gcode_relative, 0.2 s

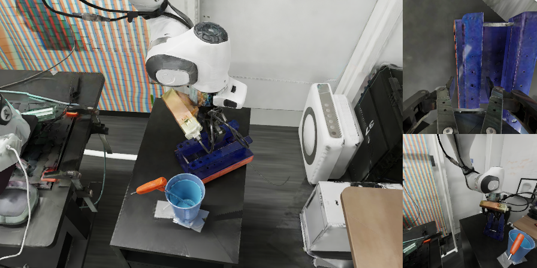R 569 49 71, -1 -1 -100, 55 -83 0, 52. Camera 602 -501 821, -5 59 -80, 100 9 0

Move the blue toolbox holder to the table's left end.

G91 G1 X0.0 Y-0.3 Z1.8 A0.0 B0.0 C0.0 S51.0
